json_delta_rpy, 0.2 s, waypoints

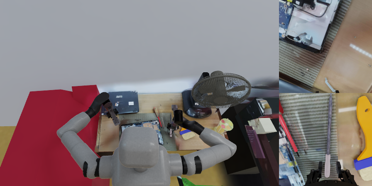R 328 -253 46, 6 0 -100, -9 -100 -1, 32. L 452 215 55, 1 -7 -100, -48 87 -7, 38. Camera -131 5 1293, 54 -1 -84, -2 -100 -1

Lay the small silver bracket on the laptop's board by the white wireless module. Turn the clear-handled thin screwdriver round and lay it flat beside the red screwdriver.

{"right": {"position": {"x": -0.1, "y": 0.4, "z": -3.1}, "rotation": {"roll": 0.2, "pitch": 3.0, "yaw": -0.9}, "grip": 0.44}, "left": {"position": {"x": -0.4, "y": -0.6, "z": -2.7}, "rotation": {"roll": 3.7, "pitch": 0.5, "yaw": -7.2}, "grip": 0.53}}
